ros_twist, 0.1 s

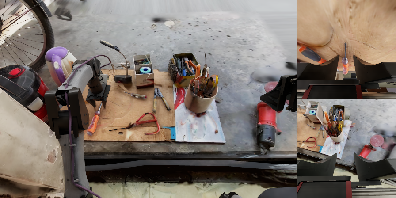R 306 -373 295, 83 24 -51, 26 -97 -3, 59. L 455 276 23, 7 1 -100, -8 -100 -2, 50. Camera -8 3 700, 59 3 -80, 1 -100 -2

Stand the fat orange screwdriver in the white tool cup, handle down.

right_twist: {linear: {x: 0.000, y: 0.000, z: 0.000}, angular: {x: 0.00, y: 0.00, z: 0.00}}
right_gripper: {position: 0.060}
left_twist: {linear: {x: -0.005, y: 0.000, z: -0.004}, angular: {x: 0.00, y: 0.00, z: 0.00}}
left_gripper: {position: 0.050}
